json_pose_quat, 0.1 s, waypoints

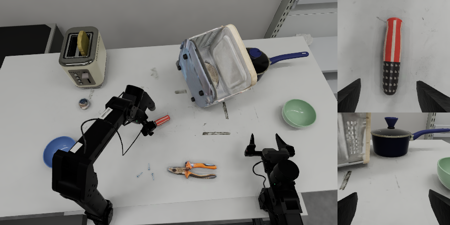R 236 -330 78, 98 -13 -17, -12 -99 5, 88. L 344 127 67, 21 -35 -91, -87 -49 -2, 63. Camera -41 53 857, 47 -2 -88, -7 -100 -2
{"right": {"position": [0.236, -0.330, 0.078], "rotation": [0.059, 0.763, -0.031, 0.643], "gripper": 0.088}, "left": {"position": [0.344, 0.127, 0.067], "rotation": [0.098, 0.843, -0.497, 0.183], "gripper": 0.063}}

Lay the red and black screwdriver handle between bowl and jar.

{"left": {"position": [0.347, 0.120, 0.067], "rotation": [0.105, 0.835, -0.513, 0.173]}}
